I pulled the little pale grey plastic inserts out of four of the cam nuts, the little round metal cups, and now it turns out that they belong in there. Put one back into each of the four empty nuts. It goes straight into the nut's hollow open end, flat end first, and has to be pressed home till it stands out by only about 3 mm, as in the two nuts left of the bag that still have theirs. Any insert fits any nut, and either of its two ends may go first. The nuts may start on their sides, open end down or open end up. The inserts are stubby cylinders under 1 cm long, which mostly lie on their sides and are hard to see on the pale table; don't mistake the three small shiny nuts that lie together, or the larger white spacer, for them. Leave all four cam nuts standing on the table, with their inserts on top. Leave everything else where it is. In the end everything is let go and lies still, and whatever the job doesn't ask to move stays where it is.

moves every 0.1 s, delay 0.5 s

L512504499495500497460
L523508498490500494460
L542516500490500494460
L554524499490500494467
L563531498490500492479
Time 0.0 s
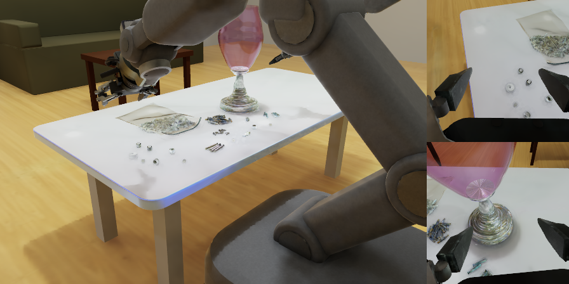C524 R557569593429557542549498587089e673476517 L442572472459559570587501549089e526483360

L561530499491500494489
L555528499492500494500
L551525499492499493500
L534518500492499494500
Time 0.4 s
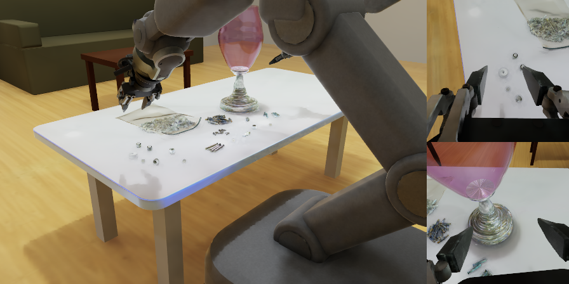C524 R557569593429557542549498587089e673476517 L453578470463570561586502550044e527482360

L523513502492500494500
L507505503496500498500
L501499504
L499499502e495500499
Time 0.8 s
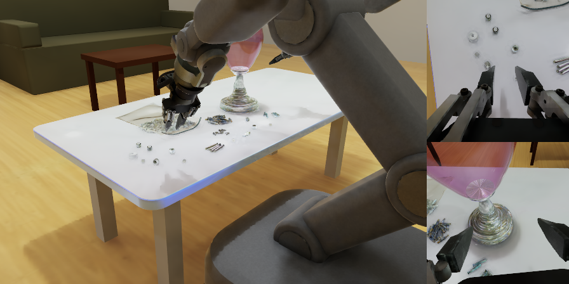C524 R557569593429557542549498587089e673476517 L476590468469581550586502551028e534482361

Le495500499
L500499502
hold
hold
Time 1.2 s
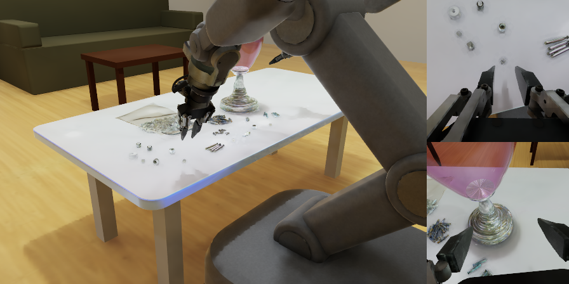C524 R557569593429557542549498587089e673476517 L484595468475587542586501551028e536486363

hold
hold
L497501500504509502500
L494502500507517504500
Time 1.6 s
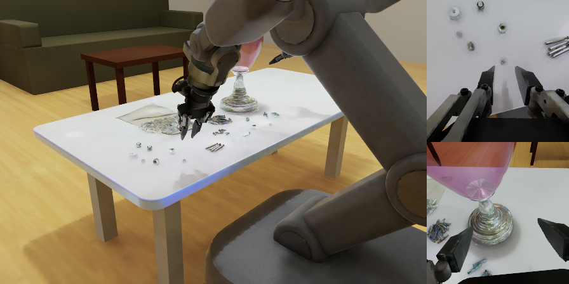C524 R557569593429557542549498587089e673476517 L484595468474587542586501551028e533485362

L478514490510526505500
L466521489514533504500
L448529481514535504500
L444533481515534502500
L450533482512529501500
L460530485510525499500
L475521491508519498500
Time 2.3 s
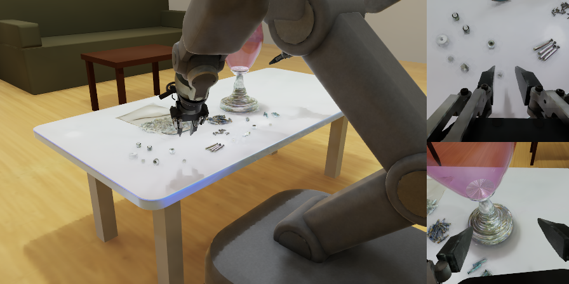C524 R557569593429557542549498587089e673476517 L480595472487577563597498522028e518482360

L482516494505512499500
L493510496502505499500
L495506498
L500502498
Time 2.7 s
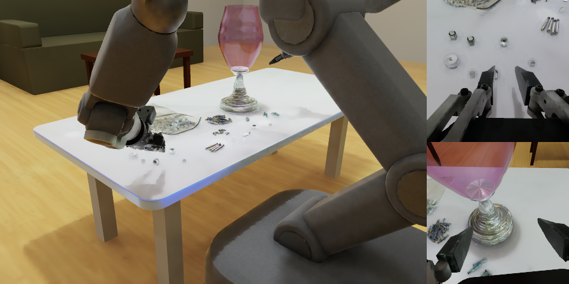C524 R557569593429557542549498587089e673476517 L465604467522559578596500472028e494491368

hold
hold
L504506506
L508511513499500500500
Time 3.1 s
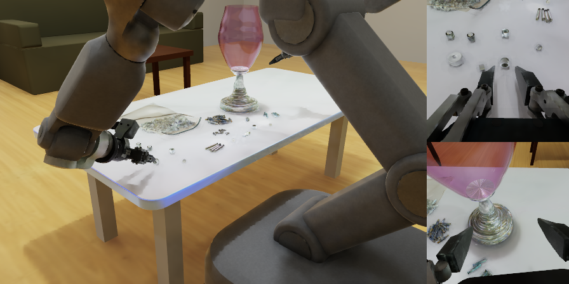C524 R557569593429557542549498587089e673476517 L460609466535553577590502457028e486502380

L508511515
L505508513
L502505509
L502504505e506508506
L501503501e506506504
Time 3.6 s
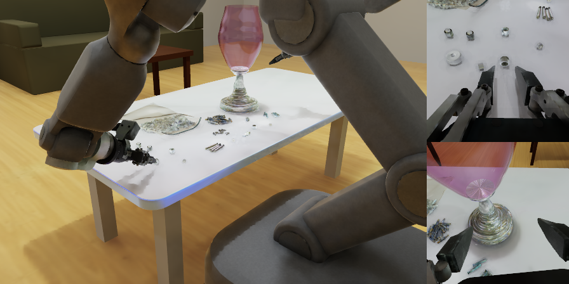C524 R557569593429557542549498587089e673476517 L461611467535554577591501458028e486503381

hold
L499501497
L500501498
L500501498
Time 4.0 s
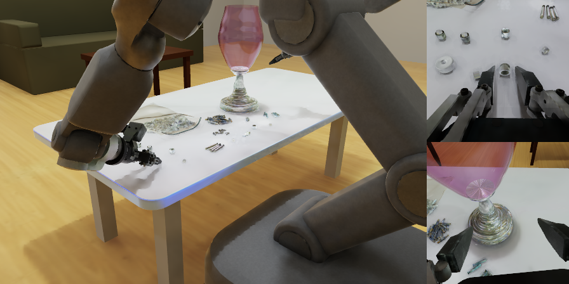C524 R557569593429557542549498587089e673476517 L463613472536554576590501457028e487506383

hold
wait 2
L500500499500500500472
L500500500500500500472
L500500500500500500482
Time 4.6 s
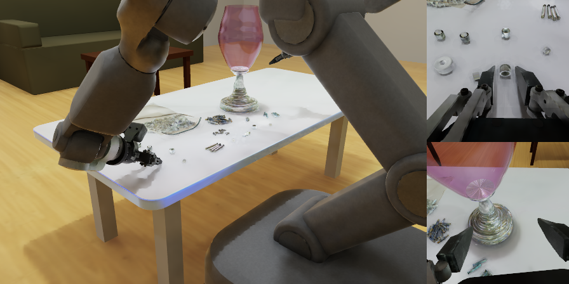C524 R557569593429557542549498587089e673476517 L463614472535554577590501457028e488507384

L500500500500501500488
L500500500500501500488
L499500501500500500488
L500496500
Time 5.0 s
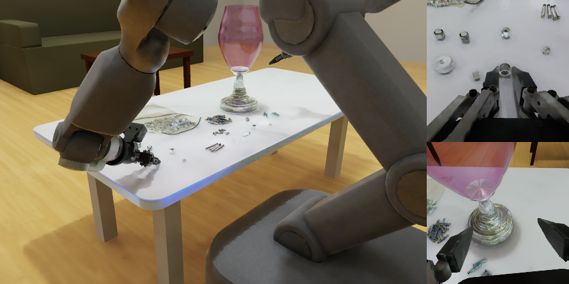C524 R557569593429557542549498587089e673476517 L463614472535554577591501458016e488507384

L500493500
L500488501495493502490
L499484502490486504490
L506482502484480505490
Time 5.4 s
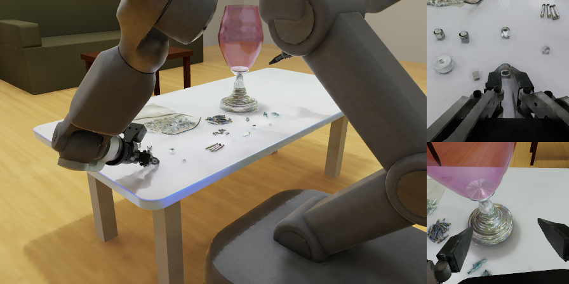C524 R557569593429557542549498587089e673476517 L463614472536554576590501457014e488507384

L507482504480474505490
L511482506479474502490
L509485508479473500490e535503494
L506487510479472497490e534523510
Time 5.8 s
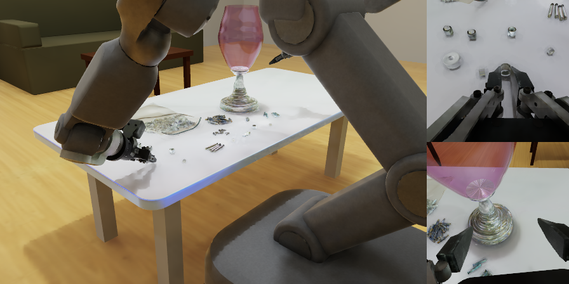C524 R557569593429557542549498587089e673476517 L461612471527560575594500466014e491502379

L506489510479472495490
L500491512481472493490
L503499500475471490490e374477541
L507505488470466484490e389487556
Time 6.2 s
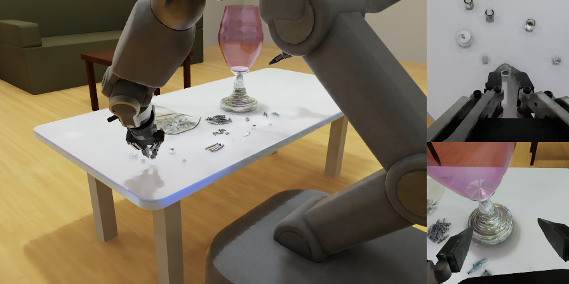C524 R557569593429557542549498587089e673476517 L460609469497583555600500505014e499492367

L506507478465462480490e407497565
L503508471462458474490e426504567
L502507471462456470490e442510566
L502505477466455466490e454511563
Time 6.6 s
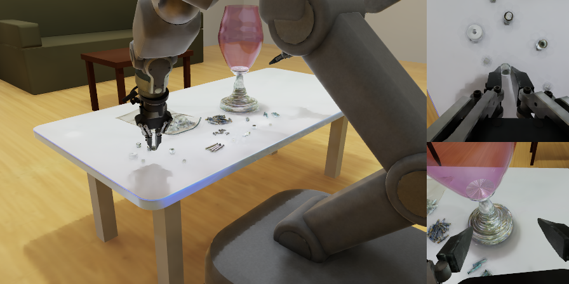C524 R557569593429557542549498587089e673476517 L461606475487593534591498540014e492495372

L503503487471454463490e462511559
L500502494478457465490e469507550
L496503500484461469490e477505541
L490505501491472479490e484501528
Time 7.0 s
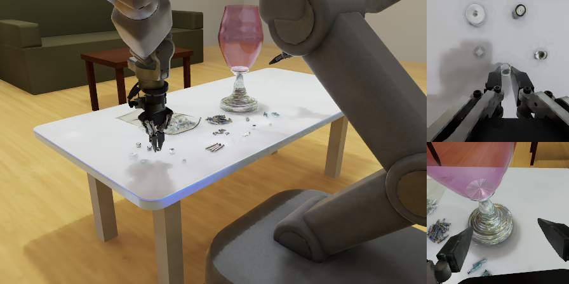C524 R557569593429557542549498587089e673476517 L462609475498599510571494570014e471495385

L487508498496484490490
L497507499499493495490
L497508499
L498505500
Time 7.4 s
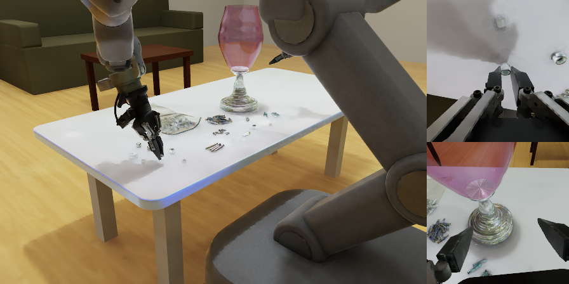C524 R557569593429557542549498587089e673476517 L467611471539592491529497596014e460498399

L498503500
L499501502
Le502503500
hold
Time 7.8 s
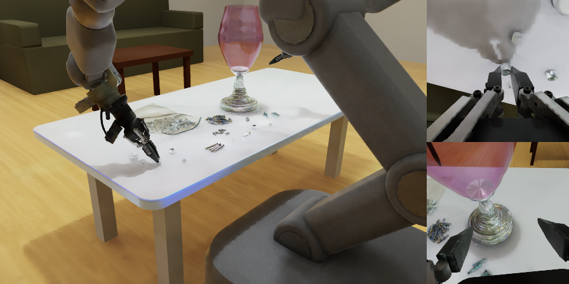C524 R557569593429557542549498587089e673476517 L464614471554584496508500600014e455497406

hold
hold
hold
L500500500500500500514
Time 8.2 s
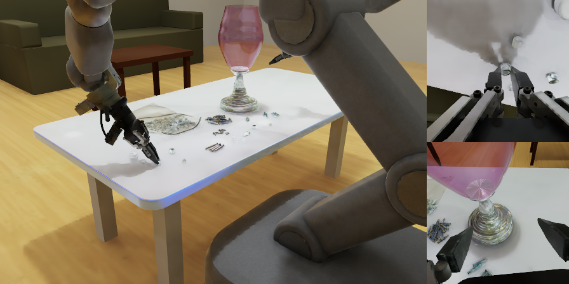C524 R557569593429557542549498587089e673476517 L464615471554584496508500600014e453495408

L500500500500500500514
L500500500500500500511
L499500501500500500505
hold
hold
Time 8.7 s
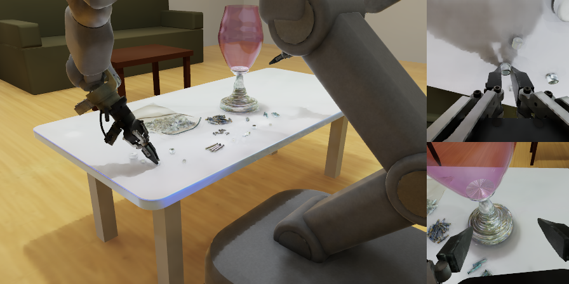C524 R557569593429557542549498587089e673476517 L464615471554584496508500600014e453496408

hold
L500493501
L500486501
L492481503500502503500
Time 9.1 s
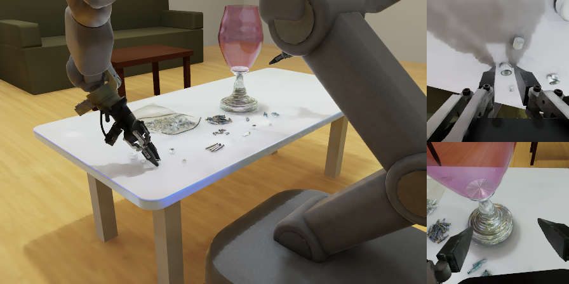C524 R557569593429557542549498587089e673476517 L464615470554584496508500600026e453495408

L484480505501504506500e497492493
L473485510502505507500e497496501
L467492511502504506500
L472498509501504506500
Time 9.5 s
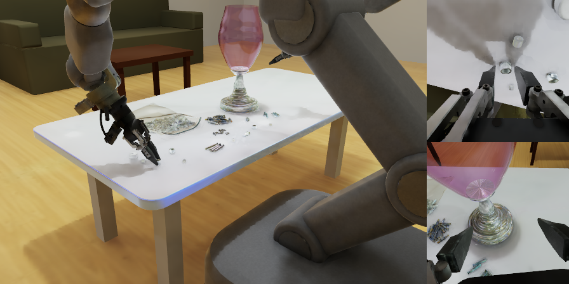C524 R557569593429557542549498587089e673476517 L464613470554584495508500600027e453495408

L479501506501504506500
L492501504501502503500
hold
hold
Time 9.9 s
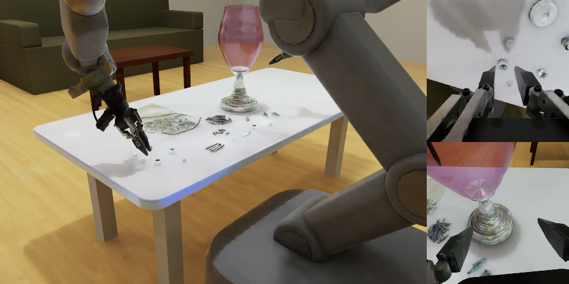C524 R557569593429557542549498587089e673476517 L456607472547588494513500599027e451492406

hold
L504509499500498500491
L507517498500496500491
L510519496499498499494
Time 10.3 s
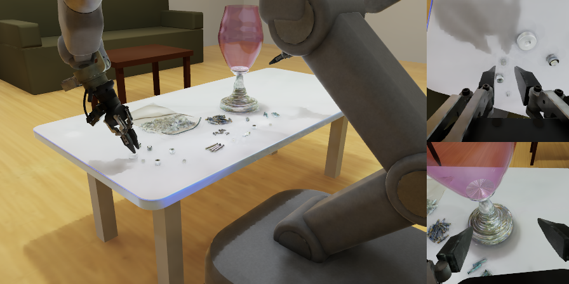C524 R557569593429557542549498587089e673476517 L448607474541591493517500599027e450492408

L509516496
L506511499
L504507497
L503504498
L502502498
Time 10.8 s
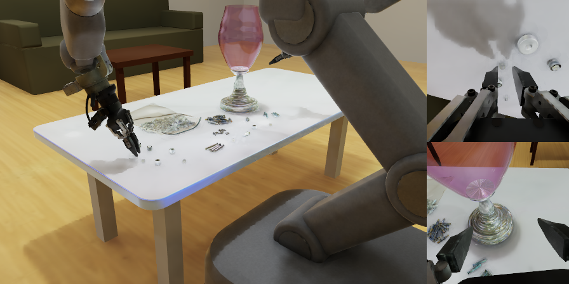C524 R557569593429557542549498587089e673476517 L450611474541591495514500599020e451493408

L502501499
L502501499
L502501499
L502501499
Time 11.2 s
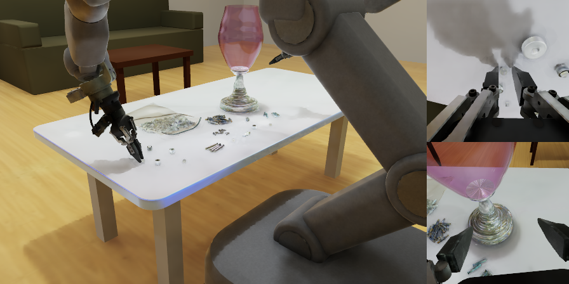C524 R557569593429557542549498587089e673476517 L451615474541591494514500599019e452495410

hold
hold
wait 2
L500500500500500500482
L500500500500500500482
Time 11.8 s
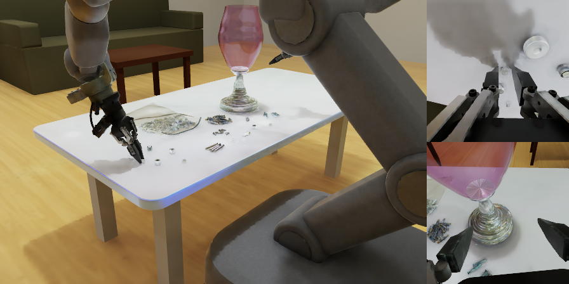C524 R557569593429557542549498587089e673476517 L452615474541591494514500599019e452495410

L500500500500500500489
L500500500500500500494
L500500500500500500494
L500500500500500500494
L500496500
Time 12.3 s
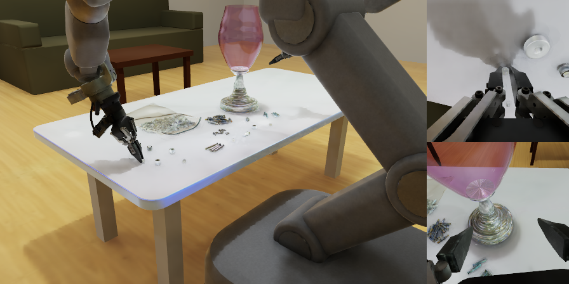C524 R557569593429557542549498587089e673476517 L452615474541591494514500599010e452495410

L500493500
L499489501502506508494
L499487502503512515494
L510486506507521522494
L516489508511527527494
L528489510514528525494
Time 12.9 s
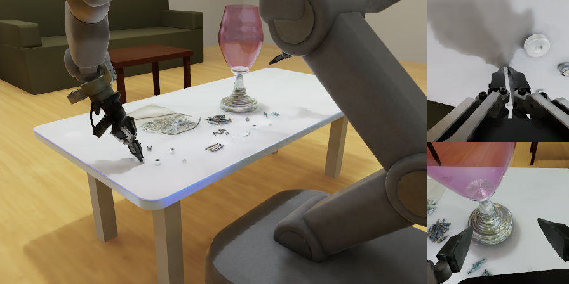C524 R557569593429557542549498587089e673476517 L452615473542591494514500599008e452494409

L533490510516528524494e508485473
L534493508518528523494
L537496506520528520494
L534499503522527518494
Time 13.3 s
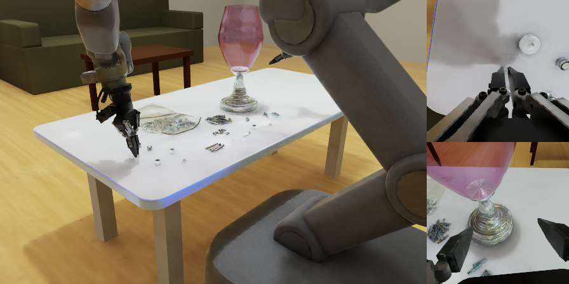C524 R557569593429557542549498587089e673476517 L449611474512599494535502594008e452490401

L531502501523526517494
L526506497524526514494
L521509495525526512494
L509512491523522510494e515515495
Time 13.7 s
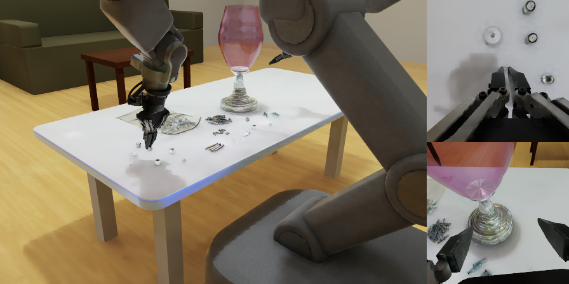C524 R557569593429557542549498587089e673476517 L457607479475594522569501572008e456484390

L505513492521520507494e518523500
L496510493515514505494
L491509493510509504494
L494504497506504502494
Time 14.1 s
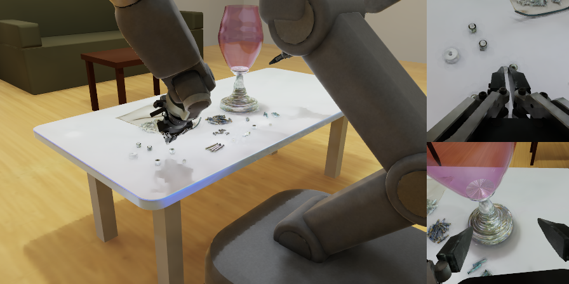C524 R557569593429557542549498587089e673476517 L469605485473569567592499538008e461483384

L491504495e516506492
L495500498
L497498502
L499498501
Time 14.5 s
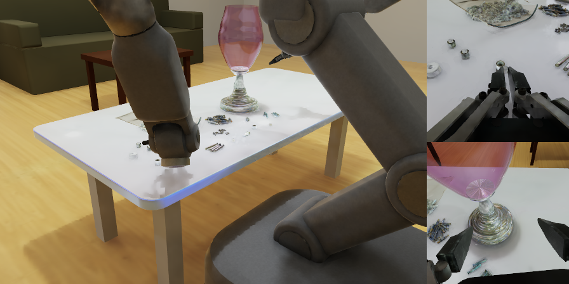C524 R557569593429557542549498587089e673476517 L474608484490544589599500512008e466490384

L499498501
L499499501
hold
hold
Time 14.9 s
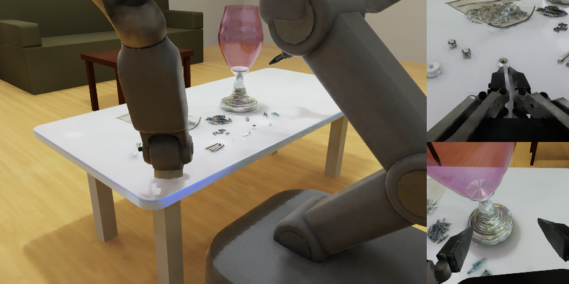C524 R557569593429557542549498587089e673476517 L472609482490542590599500510008e473493381

hold
L499500507
L499501512
L498500514
L498499510
L498500508e509504497
L499500509e511505496
L498500507
L499501505
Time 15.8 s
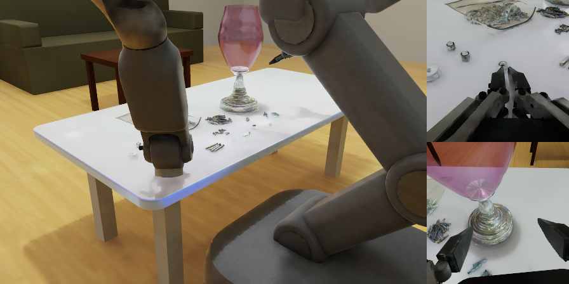C524 R557569593429557542549498587089e673476517 L472609485490541590599500511008e473494381

L500502503
L500503501
L498503500e510504496
L498503500e512504495
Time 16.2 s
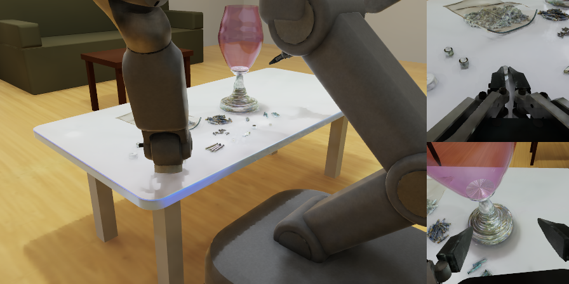C524 R557569593429557542549498587089e673476517 L471609489490541591599501511008e475496381

L498503498
L499502498
hold
hold
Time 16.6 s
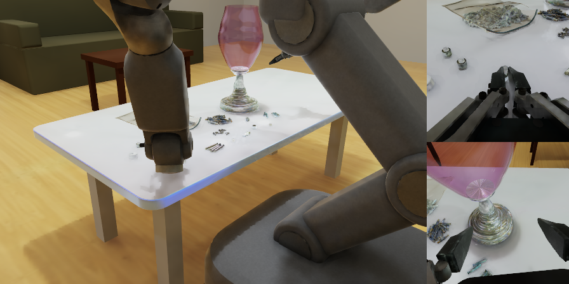C524 R557569593429557542549498587089e673476517 L472609490490541591599500510008e476497381

L501502499
L501503499
L501503499
L501502499
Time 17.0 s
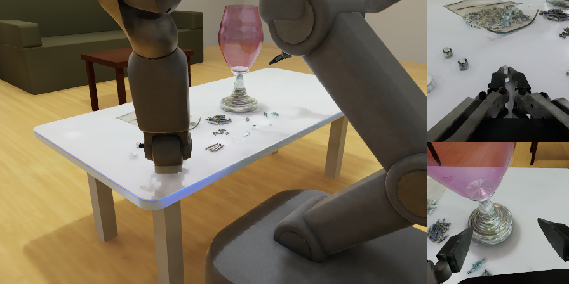C524 R557569593429557542549498587089e673476517 L471610490490541591599500511008e479498380

L501502500e510503497
L501502500e512504496
L499502499
L498503498
L500502499
hold
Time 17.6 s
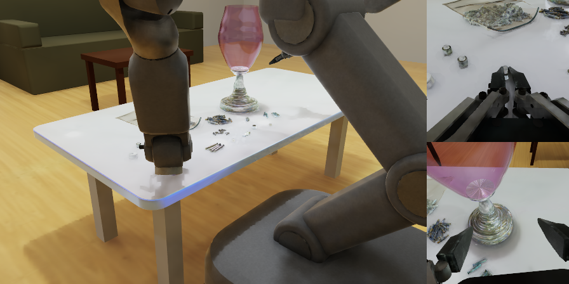C524 R557569593429557542549498587089e673476517 L471611490490541591599501510008e479498381

hold
hold
L500500500500501501514
L500499500500501501508
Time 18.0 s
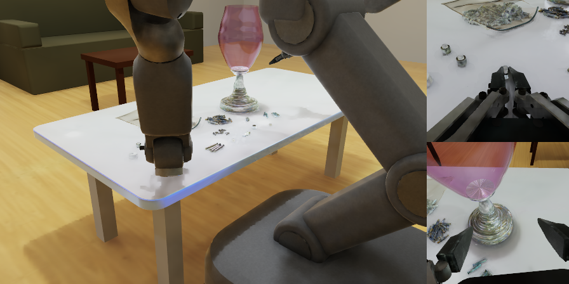C524 R557569593429557542549498587089e673476517 L471611490490541591599500511008e482499380

L499498500500500500505
L499498500
L500496503e508500495
L500495505e510500495
L499495504
L500497502
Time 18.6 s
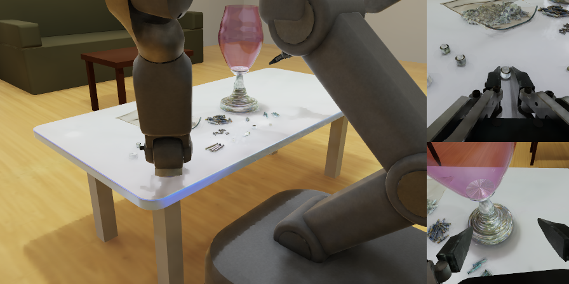C524 R557569593429557542549498587089e673476517 L472611489490541591599501510015e482499380

hold
hold
hold
hold
